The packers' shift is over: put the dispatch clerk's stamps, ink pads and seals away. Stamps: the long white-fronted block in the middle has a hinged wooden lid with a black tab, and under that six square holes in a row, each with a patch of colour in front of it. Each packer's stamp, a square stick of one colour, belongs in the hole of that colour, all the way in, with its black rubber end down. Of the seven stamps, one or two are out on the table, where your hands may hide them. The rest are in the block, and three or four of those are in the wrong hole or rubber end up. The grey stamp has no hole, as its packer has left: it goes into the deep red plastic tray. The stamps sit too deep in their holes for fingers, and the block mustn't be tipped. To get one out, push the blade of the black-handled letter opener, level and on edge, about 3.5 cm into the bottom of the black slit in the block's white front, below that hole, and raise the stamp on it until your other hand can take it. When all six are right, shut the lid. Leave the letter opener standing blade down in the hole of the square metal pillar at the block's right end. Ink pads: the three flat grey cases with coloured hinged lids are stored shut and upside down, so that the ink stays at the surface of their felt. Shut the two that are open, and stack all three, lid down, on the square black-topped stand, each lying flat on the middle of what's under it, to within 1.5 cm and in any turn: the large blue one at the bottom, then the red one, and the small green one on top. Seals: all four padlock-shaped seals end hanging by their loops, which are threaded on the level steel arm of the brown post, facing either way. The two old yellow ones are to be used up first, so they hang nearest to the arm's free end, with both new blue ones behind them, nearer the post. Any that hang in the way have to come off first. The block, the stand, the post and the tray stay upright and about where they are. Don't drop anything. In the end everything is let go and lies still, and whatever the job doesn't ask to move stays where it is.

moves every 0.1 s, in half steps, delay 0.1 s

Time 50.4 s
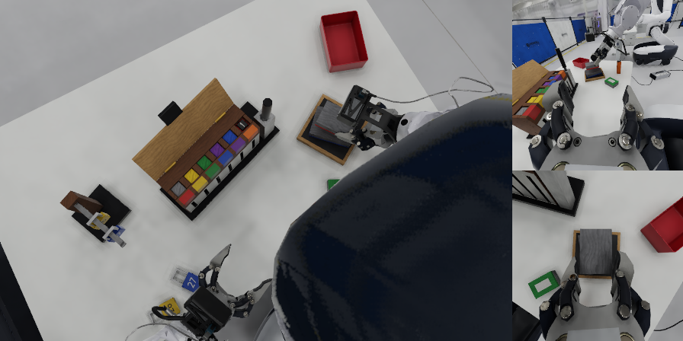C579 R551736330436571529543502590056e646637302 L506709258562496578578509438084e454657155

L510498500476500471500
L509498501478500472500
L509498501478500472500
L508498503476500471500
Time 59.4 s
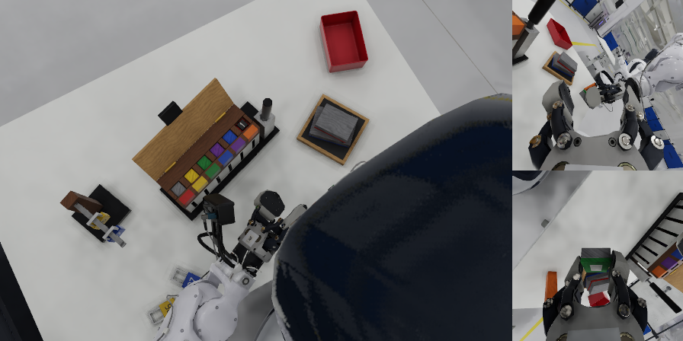C579 R546732284459591499410460518044e630630313 L523709286559501581548419466084e461669172

R493468503475510526490
R489470505475510526490
R489472509475512526490
R489474509475512526490e542500478
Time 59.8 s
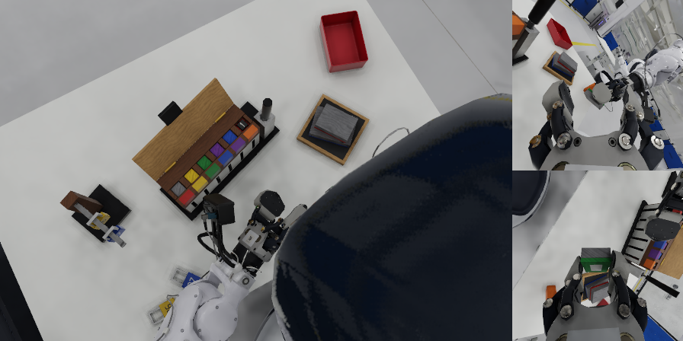C579 R543725284441579485421448533044e640626309 L523709286559501581548419466084e461669172

R492476509475512526490e535504478
R491476506475512526490
R491476506475510526490
R487478508475510526490
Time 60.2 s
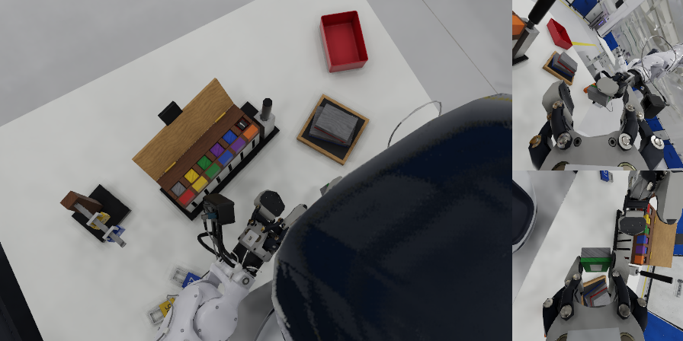C579 R540719284427564477434442547044e645627306 L523709286559501581548419466084e461669172

R486482513475510526490
R481482514475510526490
R480484515475510526490
R477486516475508526490
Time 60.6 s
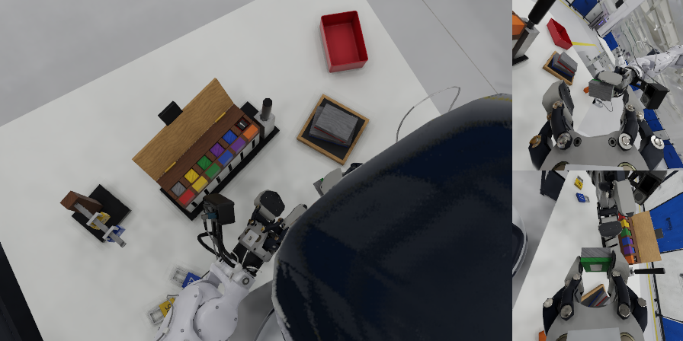C579 R536714287414542472451440563044e644630306 L523709286559501581548419466084e461669172

R475488519475508526490
R475490519477508523490
R480494515480508518490
R485494511484506516490e488534492
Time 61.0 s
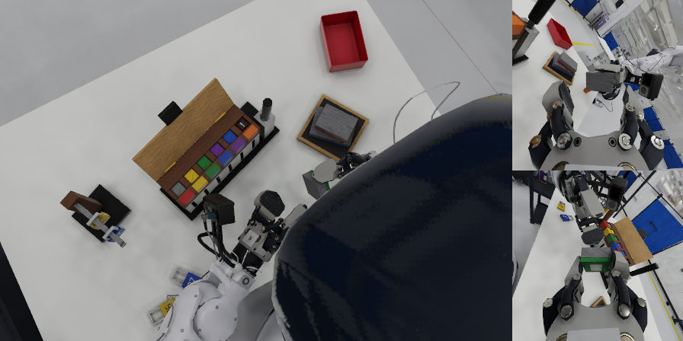C579 R532711291406520472465445576044e640636306 L523709286559501581548419466084e461669172

R492498504492502509490e496522492
R492500504493502507490
R491496506489504509490
R490494508489504509490
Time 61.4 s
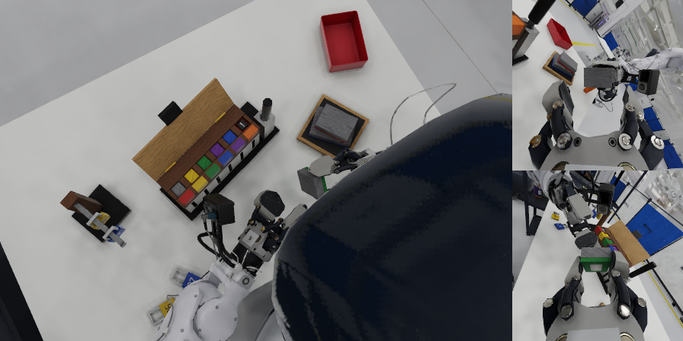C579 R529710292404510473472449581044e638641305 L523709286559501581548419466084e461669172

R490496508490504510490
R487494508490504510490
R492498504493502507490
hold
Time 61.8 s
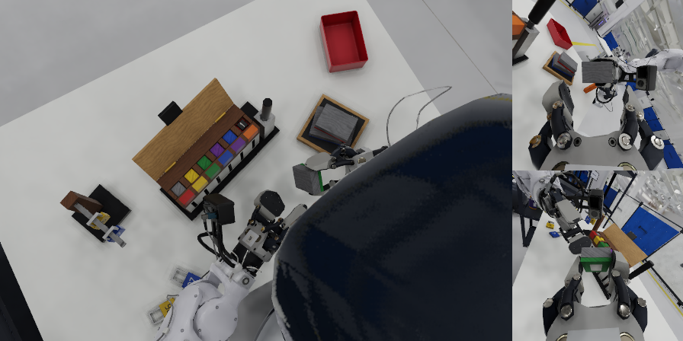C579 R527708294403501475477452585044e636644305 L523709286559501581548419466084e461669172

hold
hold
hold
L511500515499502502500
L520500528
